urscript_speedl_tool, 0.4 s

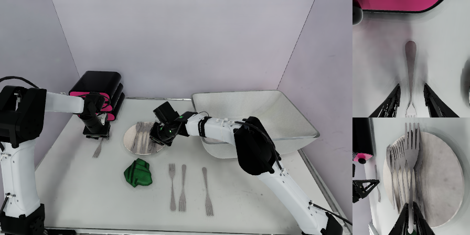R -91 632 570, -54 76 35, 79 60 -9, 7. L -332 663 606, 1 97 25, 100 -1 -1, 42. Camera 677, 1 66 75, 100 -2 0

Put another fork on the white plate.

speedl(in_tool([0.001, -0.001, 0.000, -0.01, 0.00, 0.01]), a=5) # right
rq_move(255) # right
speedl(in_tool([0.000, 0.000, 0.000, 0.00, 0.00, 0.00]), a=5) # left
rq_move(139) # left
